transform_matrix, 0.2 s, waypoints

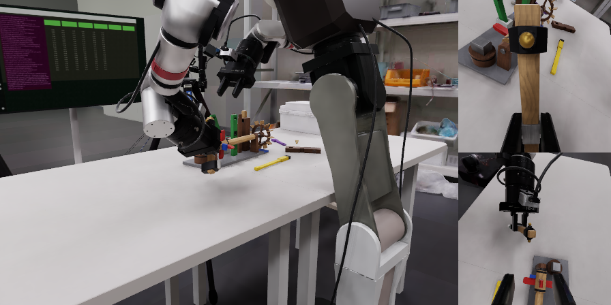R 232 70 232, -15 69 -70, 96 26 5, 42. L 153 208 88, 21 -80 -57, -84 -45 32, 18. Camera -592 821 316, 72 -66 -24, -68 -74 0
right matrix: -0.220 0.964 -0.151 0.232 0.671 0.261 0.694 0.070 0.708 0.051 -0.704 0.232; gripper: 0.042
left matrix: 0.507 -0.835 0.212 0.153 -0.405 -0.448 -0.797 0.208 0.761 0.318 -0.565 0.088; gripper: 0.018

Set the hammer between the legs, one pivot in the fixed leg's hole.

right matrix: -0.230 0.960 -0.162 0.190 0.743 0.281 0.608 0.106 0.629 0.020 -0.777 0.221
left matrix: 0.264 -0.933 0.242 0.153 -0.458 -0.343 -0.820 0.199 0.849 0.106 -0.518 0.096; gripper: 0.005
